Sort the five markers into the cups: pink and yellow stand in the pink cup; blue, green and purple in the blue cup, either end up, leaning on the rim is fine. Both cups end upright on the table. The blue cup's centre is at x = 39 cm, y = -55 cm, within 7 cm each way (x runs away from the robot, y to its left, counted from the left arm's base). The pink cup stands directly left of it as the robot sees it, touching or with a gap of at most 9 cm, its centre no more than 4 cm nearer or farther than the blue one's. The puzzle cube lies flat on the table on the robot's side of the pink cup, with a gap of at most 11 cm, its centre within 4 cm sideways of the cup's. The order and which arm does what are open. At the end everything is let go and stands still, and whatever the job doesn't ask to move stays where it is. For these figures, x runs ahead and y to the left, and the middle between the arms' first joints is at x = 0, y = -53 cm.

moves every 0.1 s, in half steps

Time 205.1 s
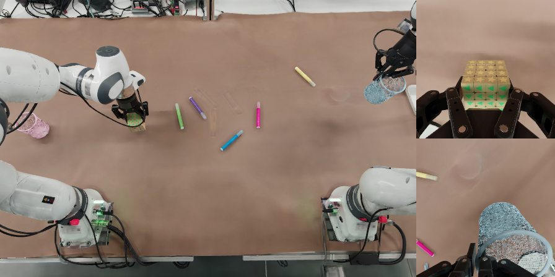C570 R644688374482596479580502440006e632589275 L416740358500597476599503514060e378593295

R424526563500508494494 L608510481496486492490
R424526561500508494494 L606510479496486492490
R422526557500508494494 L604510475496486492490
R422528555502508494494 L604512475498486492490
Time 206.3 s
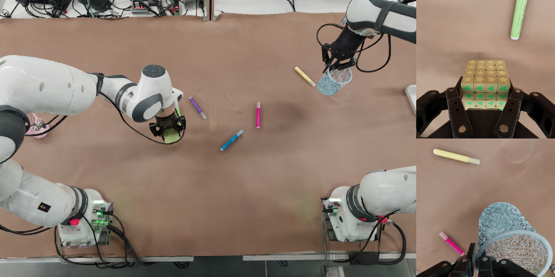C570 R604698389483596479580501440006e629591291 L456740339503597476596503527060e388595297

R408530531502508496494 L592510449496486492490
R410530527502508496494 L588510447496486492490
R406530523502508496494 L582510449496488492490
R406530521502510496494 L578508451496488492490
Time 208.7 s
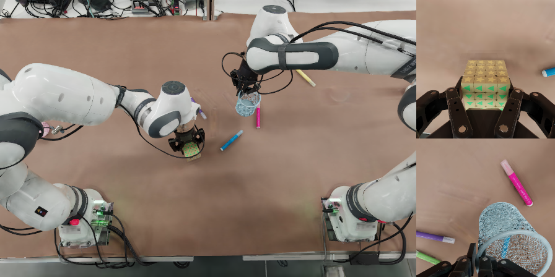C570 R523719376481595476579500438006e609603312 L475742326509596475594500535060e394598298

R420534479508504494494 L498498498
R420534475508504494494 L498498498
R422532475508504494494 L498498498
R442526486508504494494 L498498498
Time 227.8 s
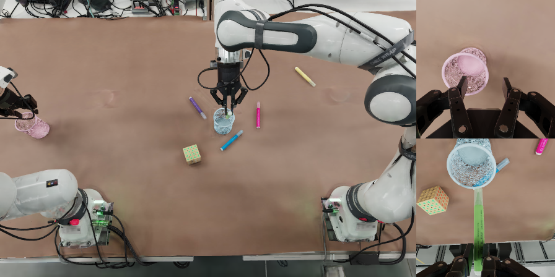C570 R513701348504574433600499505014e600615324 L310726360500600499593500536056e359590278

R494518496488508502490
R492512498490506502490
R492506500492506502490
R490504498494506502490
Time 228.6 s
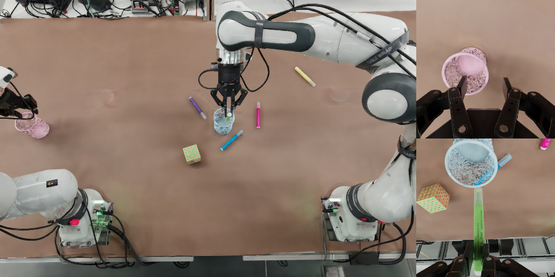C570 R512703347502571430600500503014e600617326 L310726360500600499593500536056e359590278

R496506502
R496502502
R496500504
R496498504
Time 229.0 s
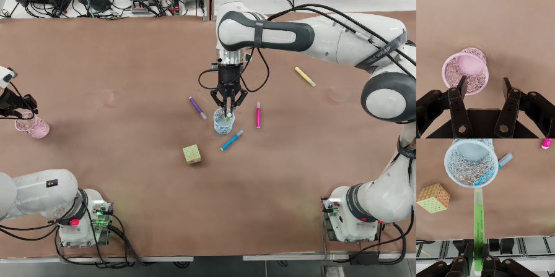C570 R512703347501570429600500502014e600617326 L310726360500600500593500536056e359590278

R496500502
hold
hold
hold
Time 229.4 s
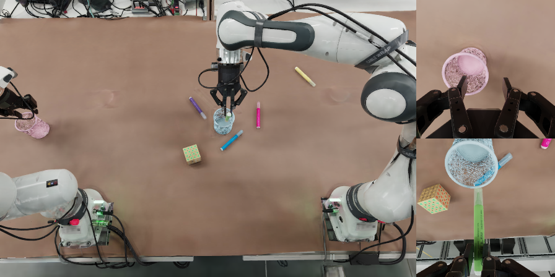C570 R512703347501571429600500501014e600617326 L310726360500600500593500536056e359590278

R498518504 L502514502
R496532510 L502526502
R496556516 L500540502
R496572522 L500556504
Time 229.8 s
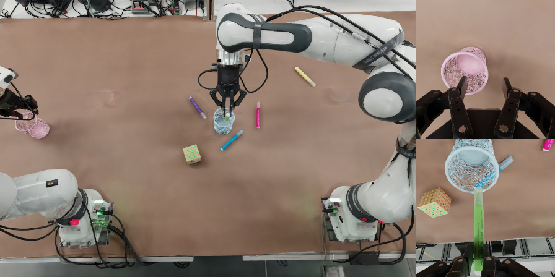C570 R511707348500571429600499499014e599619327 L311727360500600499594500535056e359590278

R496584526 L498564508
R496588530502494502490 L496570508
R500584532502492502490 L496564510
R502578532504490502490 L496558510
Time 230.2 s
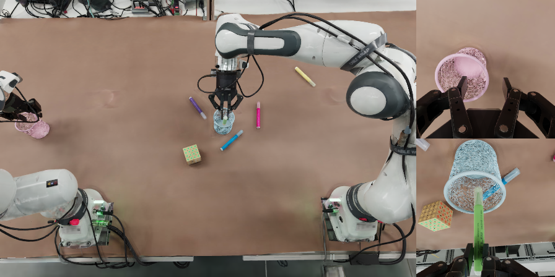C570 R510718351498569427600499497014e597625331 L311733360501600500594499535056e358590283

R506568530506490502490 L498548512
R508560528508488502490 L498542512
R510548524508488502490 L500532512500500502460
R510538522508488502490 L500526512500500502460
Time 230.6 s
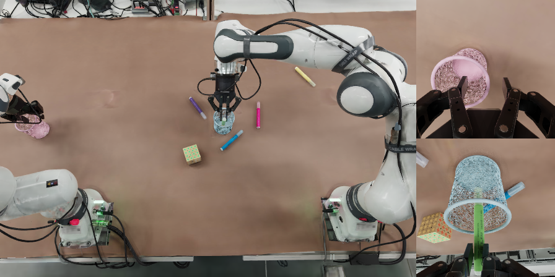C570 R509726353498568427600499497014e595630334 L310736360501600499594500535048e357591287

R510526518508488500517 L500522512500500502460
R512518516508488500517 L500520512500500502461
R512512514508488500517 L498520512500500502476
R514510512508488500510 L500520510500500502484
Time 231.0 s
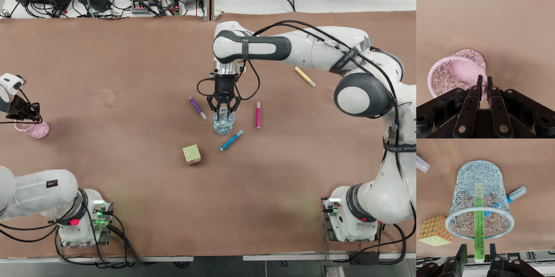C570 R508728354498568427600499497031e594632335 L311737360500600500594500535007e357591287

R516510512508488500500 L498516506500500502493
R516510510508488500500 L496516504500498500493
R512508508506490500500 L496516504500498500493
R508504504502494502500 L496516504
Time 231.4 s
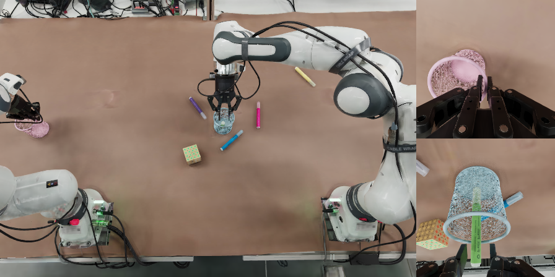C570 R510729355501571429600499501031e594632334 L311737361501600500593499536007e357591288

R504502502 L498516502
L498516502
L498516502
L498516502
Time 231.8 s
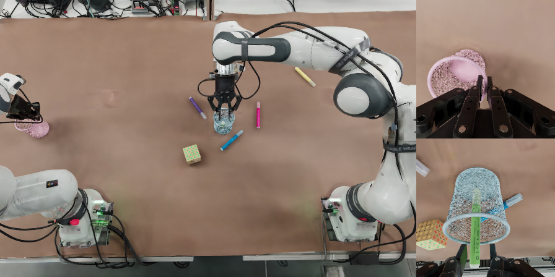C570 R510729355501571429600500502031e594632334 L311737361501600500593499536007e357591288

L498516502
R502482498 L498498500
R504464498 L498480500
R516442502500500500500 L516466508
R528422504 L536452518
R552432516508498500540 L560450528498498502493
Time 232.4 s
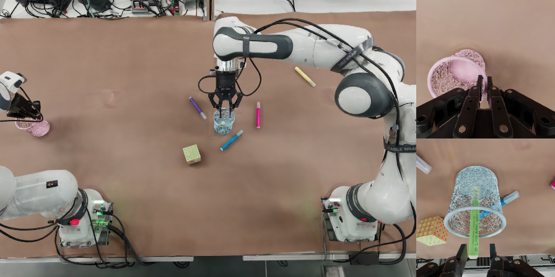C570 R511724357502571430600500502031e595630334 L313736363501600500594499535007e358591287

R572450527516494500540 L580452535498494502493
R588474531522490500540 L590458535498492504493
R600492529526488498540 L590464531498492504493
R600504529528488500527 L588470527498492504493
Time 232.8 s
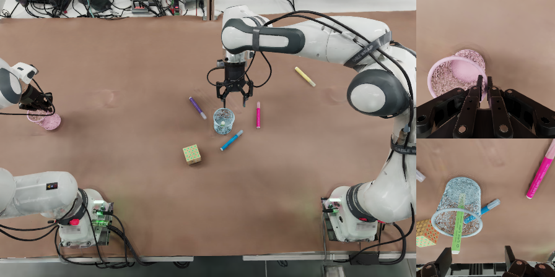C570 R521721365504577437600500508077e599624332 L326733370502600500593498537007e360590286

R600508527530488500514 L586472523498492504493
R600510527530488502500 L586472521498492504493
R600510527532488502500 L586472519498492504493
R602510527532488504500 L586472519498492504493
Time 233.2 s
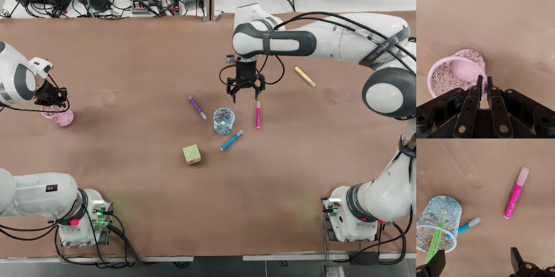C570 R533724372507586449599500514084e604616328 L340732374502600500592498540007e363590287

R602508525532488504500 L586472519498490504493
R604508525532488504500 L588474519498490504493
R604510525532488504500 L588474517500490506493
R604510525530490504500 L588476517500490506493
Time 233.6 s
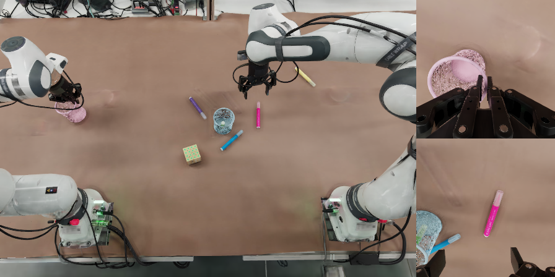C570 R545726379508592462598501521084e609609322 L354732378502600500590498543007e365590287

R602512523530490504500 L588478515498490504493
R602512525530490506500 L586480513498492504493
R602512525530488506500 L586482513498492504493
R602512523530488506500 L586484513498490504493
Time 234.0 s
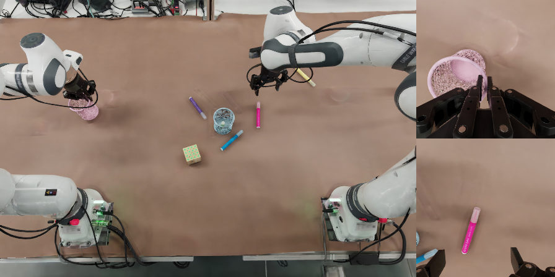C570 R557730386506597476596501528084e614604318 L368730381502600500589498545007e367590287

R602512523530488506500 L588488513498490504493
R600512523530490508500 L590490513498490504493
R600512523530490508500 L590494513498490504493
R600512523530490508500 L592496511498490504493
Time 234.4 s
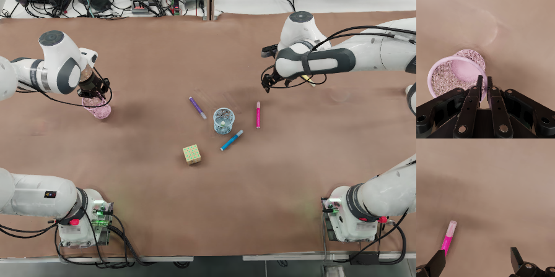C570 R569734393503599490594501535084e618601314 L383729382502600501588498547007e370591288

R600512523530490508500 L590496511496490504493
R598514521530490510500 L590496509496490506493
R598514521530490510500 L590496509496490506493
R598514521530490510500 L590496509498490506493
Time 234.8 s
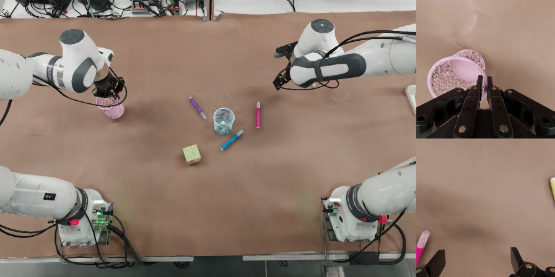C570 R581738400497600504591501541084e622600313 L397730383502600500587498550007e373591291

R598514521528490510500 L590496507498490506493
R596514521528490510500 L588496505498490506493
R592514521526492512500 L586496505500490506493
R588518521526494514500 L584496503500490506493
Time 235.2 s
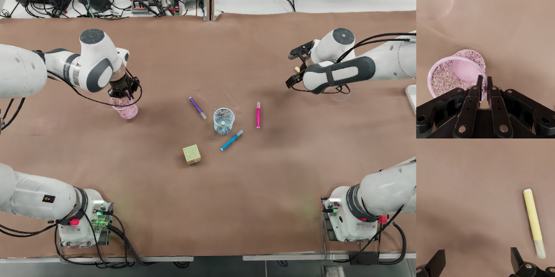C570 R595741407492598517587499549084e627600314 L413730382503600500585497553007e376592294

R584524523524494516500 L584498501500492508493
R580532525524494518500 L584498499500492508493
R578538527524494518500 L586496499500492508493
R576544529524494518500 L586496499500492508493
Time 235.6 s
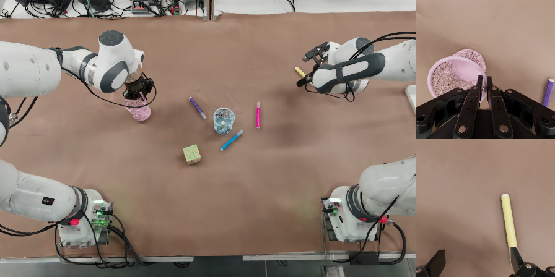C570 R606745412483594528583499556084e636603318 L427730380504600499583497555007e379593296

R574548529522496518500 L584496497500492508493
R564550524520498518500 L584496497500492508493
R552548522518498518500 L582496495502492508493
R532544516516498516500 L582496495502492510493
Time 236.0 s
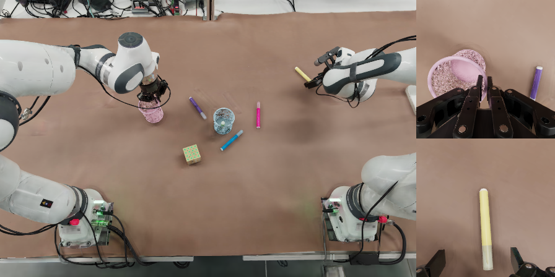C570 R617752416475590536581499559084e653610324 L441730378504600498582498557007e383595299

R518538514514498514500 L584496493502490510493
R506526508510500510500 L584496491502490508493
R498512504506502506500 L584496491502492508493
R496500500504502504500 L582496489502492508493
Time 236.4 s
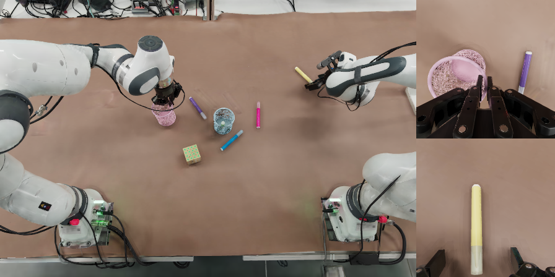C570 R619757418470587539580500561084e662617327 L455730374503600498580499560007e387597302

R496492496 L582496487504492508493
R498490494 L582496487504492508493
R502494492 L580496487504492508493
R504496490 L556494494504492508493
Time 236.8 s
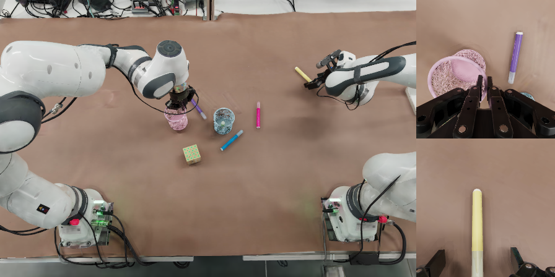C570 R618756419470587540579500561084e662617328 L467731370503600498579499561007e391599304

R504498488 L546494498504492508493
R502500486 L538494500504492508493
R500500490 L534492500504494508493
R500500494 L530492502506494506493
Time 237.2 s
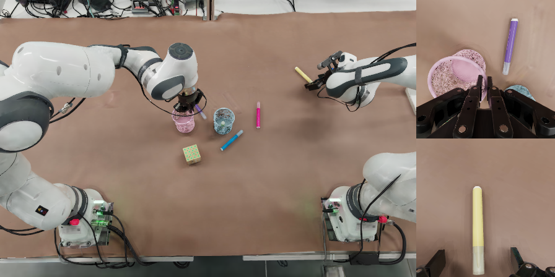C570 R618756418470586540580500560084e663617327 L475731367503600497578500563007e394601306

L524492502506494506493
L518492504506494508493
L514492506506494508493
L514490508506496508493
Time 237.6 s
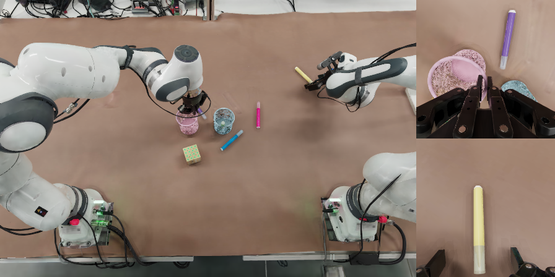C570 R618756417470586540580500560084e663617327 L479731365503600497577500564007e396602306

L514490508506496506493
L514490508506496506493
L510492508506496506494
L504492510506496508493
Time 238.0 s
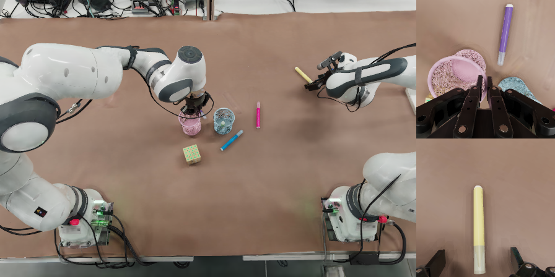C570 R618756417470586540580500560084e663617327 L482731364503600497577500564007e397602307

L498492512506496508493
L496490514506496508493
L496490514506496506493
L494490514506496506494
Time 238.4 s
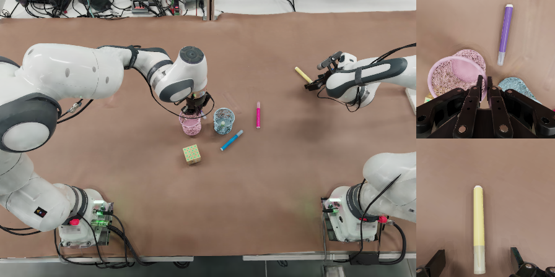C570 R618756417470586540580500560084e663617327 L482731365502600498577500564007e397603307

L496492512504496506493
L496494508
L498498506
L498500504
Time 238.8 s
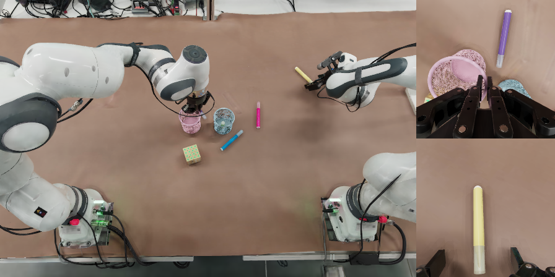C570 R618756417470586540580500560084e663617327 L482730366500600499576501565007e397603307

L498502502
hold
hold
hold
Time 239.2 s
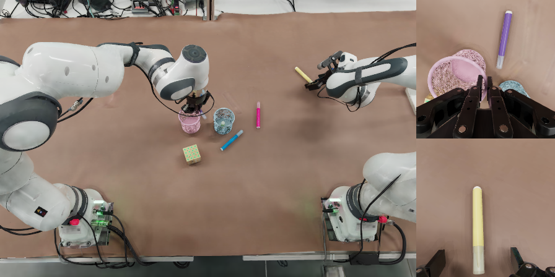C570 R618756418470586540580500560084e663617327 L482730366499600499576501565007e397603308

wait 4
L502514502
L504528504
L506536506
L510540510
L514536512
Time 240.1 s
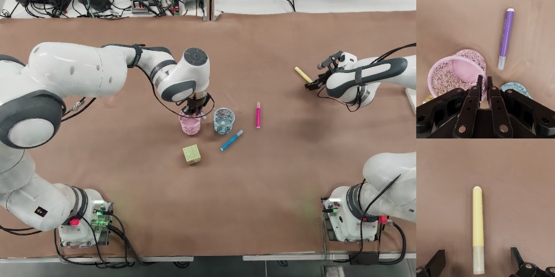C570 R618756418470586540580500560084e663617327 L482734366499600498576502565007e399604309

L516532514
L512526514
L510524512
L506516510504498498529
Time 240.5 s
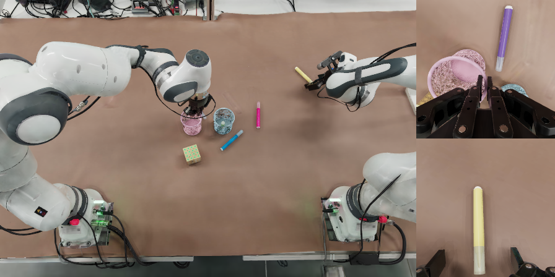C570 R618756417470586540580500560084e663617327 L483737366499600498576502565007e400606311

L504516508504498498529
L504516508504498498529
L504514506502498498518
L502512506502498498505
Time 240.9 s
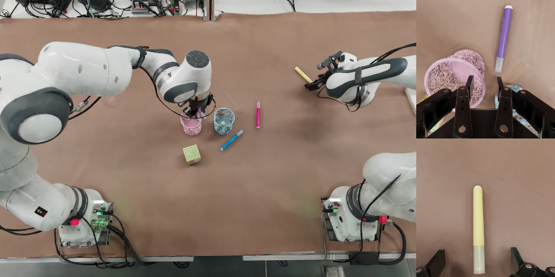C570 R618756417470586540580500560084e663617327 L483738367499600498576502565036e400607312

L502508506
L502506504
L502504500
L502502496
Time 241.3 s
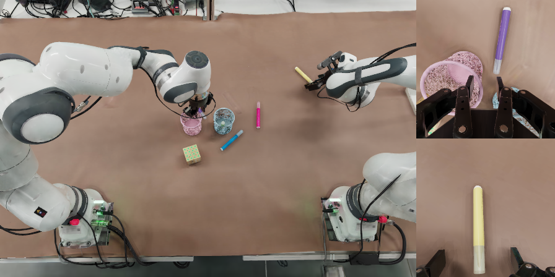C570 R618756417470587540580500560084e663617327 L484739368500600499576501565036e401607312

hold
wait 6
L496482498
L494466496
L492430492
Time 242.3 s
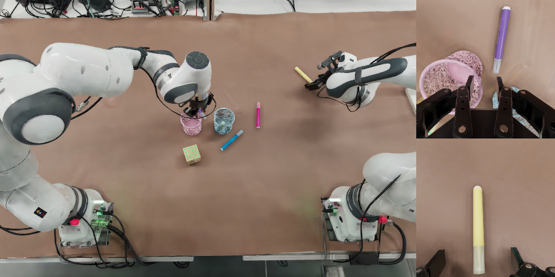C570 R618756417470587540580500560084e663617327 L484738368500600500576500566036e401607311

L488396490
L512390484500506502540
L538394480502512504540
L566420479504518506540
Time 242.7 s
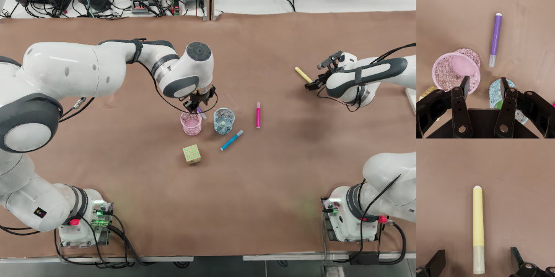C570 R618756417470587540580500560084e663617327 L486725368499600503576498565056e399603307

L582446481504524510536
L588468487508526512523
L594482497508528512510
L598494503510526512500
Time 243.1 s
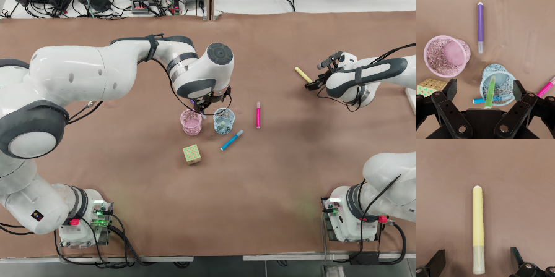C570 R618756417470587540580500560084e663617327 L497718365497600508583498556085e403604305

L600500507510524512500
L600504509510524512500
L600506509512524510500
L600510511512524510500
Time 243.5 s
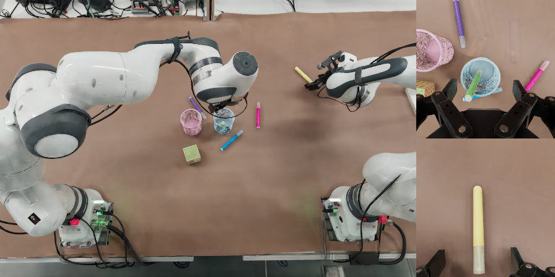C570 R618756417470587540580500560084e663617327 L512718364494599516590499544085e413612307

L598512511512524510500
L596518513514524510500
L596524513514526510500
L592532513514526510500
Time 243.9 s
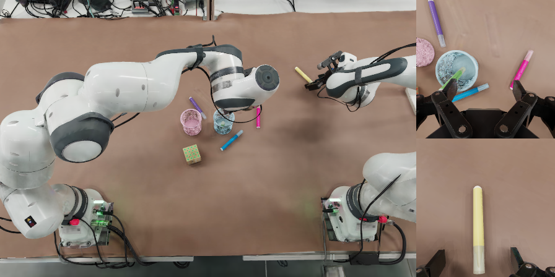C570 R618756417470587540580500560084e663617327 L526721363494597524594498534085e422621308

L590538513514528510500
L584548515514528510500
L580554517514528510500
L572562517514528510500
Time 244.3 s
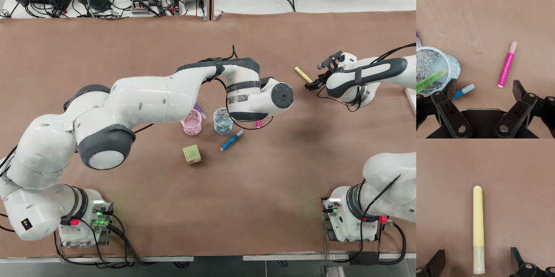C570 R618756417470587540580500560084e663617327 L538728362495595532598498521085e431631306

L566568517514526508500
L558574518516526508500
L554578518516528506500
L544578518516528504500
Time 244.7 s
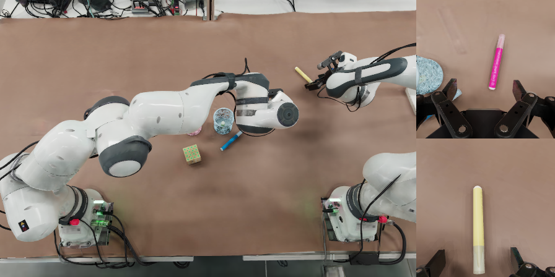C570 R618756417470587540580500560084e663617327 L546739362496592540600500510085e437642305

L534570518514526502500
L524554518512520502500
L516542518510518504500
L510532518508514504500
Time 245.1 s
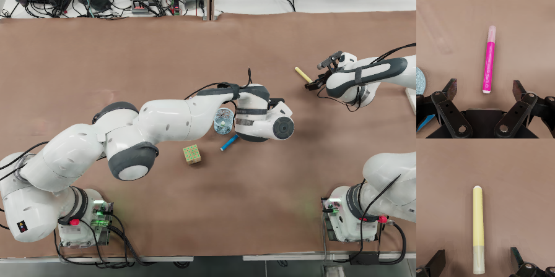C570 R618756417470587540580500560084e663617327 L549749363500589545600500501085e440648304

L510526516508512502500
L508522516506512502500
L506516514506510502500
L504516514504508504500
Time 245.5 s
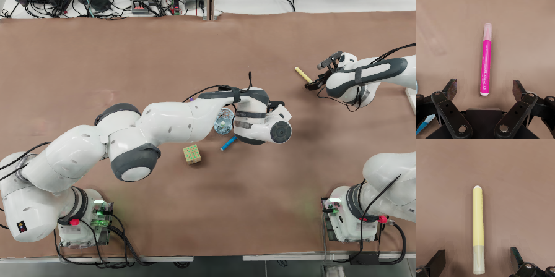C570 R618756417470587540580500560084e663617327 L550752363502588547600499497085e441650304

L502516512506508504500
L502518512506508502500
L502520512506510502500
L500516512504508502500
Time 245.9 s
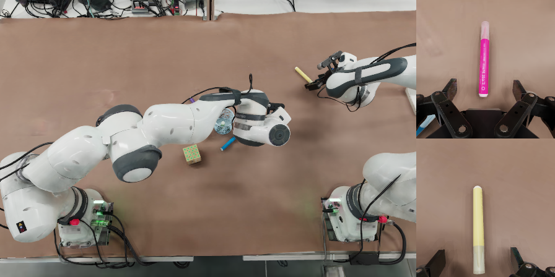C570 R618756417470587540580500560084e663617327 L551754363503587549600499494085e441651304

L498510510502504502500
L496504510
L496500510
L496500510
L496500510
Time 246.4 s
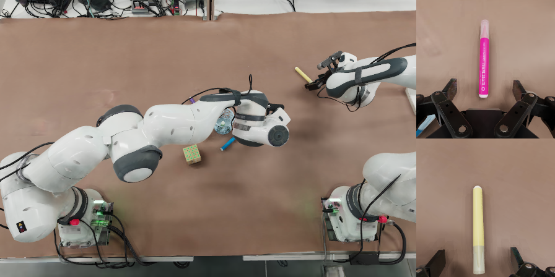C570 R618756417470587540580500560084e663617327 L551755364504587549600500494085e441651304

L498500510
L498500508
L498500504
hold
